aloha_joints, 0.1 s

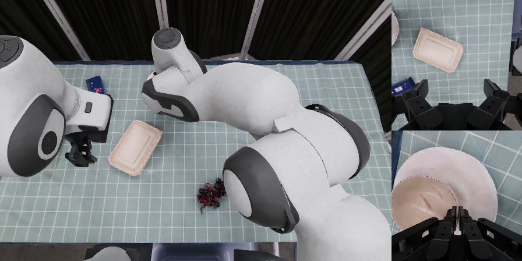R joints 21 42 12 -94 -15 143 60, 619 124 66, 13 7 -99, -89 -43 -15, 5. L joints 0 -41 1 -154 0 113 44, 326 257 297, -1 -1 -100, -100 -3 1, 85. Camera 156 1 867, 36 2 -93, 8 -100 0
[0.008, -0.707, 0.019, -2.693, 0.002, 1.974, 0.773, 1.00, 0.359, 0.735, 0.208, -1.640, -0.254, 2.502, 1.039, 0.05]

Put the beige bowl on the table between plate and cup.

[0.008, -0.707, 0.019, -2.693, 0.002, 1.974, 0.773, 1.00, 0.352, 0.679, 0.220, -1.644, -0.239, 2.447, 1.038, 0.00]
